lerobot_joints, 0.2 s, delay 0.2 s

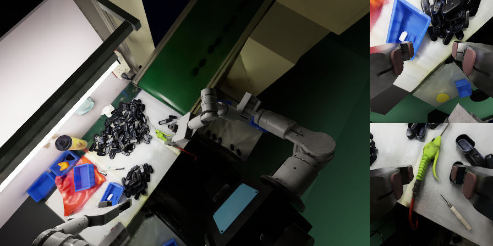R joints -38 88 62 -96 41 109 18, 541 -12 35, 28 39 -88, 50 -84 -21, 101. L joints -150 -72 113 -105 -69 149 -23, 440 453 113, -8 0 -100, -63 -77 5, 102. Camera 383 5 1037, 14 -15 -98, -70 -72 1
{"right_j1.pos": -38.4, "right_j2.pos": 87.7, "right_j3.pos": 61.5, "right_j4.pos": -95.9, "right_j5.pos": 40.7, "right_j6.pos": 109.0, "right_j7.pos": 18.0, "right_grip.pos": 100, "left_j1.pos": -150.0, "left_j2.pos": -72.2, "left_j3.pos": 113.3, "left_j4.pos": -105.1, "left_j5.pos": -69.0, "left_j6.pos": 149.0, "left_j7.pos": -22.6, "left_grip.pos": 100}

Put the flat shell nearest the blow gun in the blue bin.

{"right_j1.pos": -37.2, "right_j2.pos": 85.9, "right_j3.pos": 61.0, "right_j4.pos": -96.6, "right_j5.pos": 43.1, "right_j6.pos": 109.8, "right_j7.pos": 19.3, "right_grip.pos": 100, "left_j1.pos": -150.0, "left_j2.pos": -72.2, "left_j3.pos": 113.3, "left_j4.pos": -105.1, "left_j5.pos": -69.0, "left_j6.pos": 149.0, "left_j7.pos": -22.6, "left_grip.pos": 100}
